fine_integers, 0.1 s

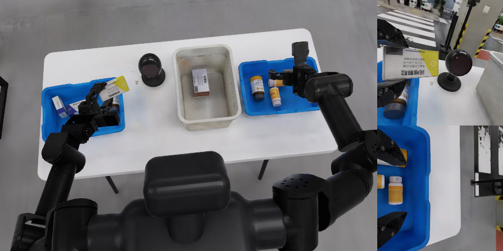R 588 -428 120, 62 0 -78, 0 -100 0, 86. L 555 259 153, 82 -30 -49, -55 -17 -82, 56. Camera -43 -14 1296, 35 -2 -94, -10 -100 -2
58795,-42831,12044,-29664,47,-10304,8590,55526,25922,15336,-17038,16922,-12727,5646

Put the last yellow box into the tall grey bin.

58012,-40871,13258,-29625,-415,-10869,8030,56316,20677,14932,-13672,18771,-13663,1526
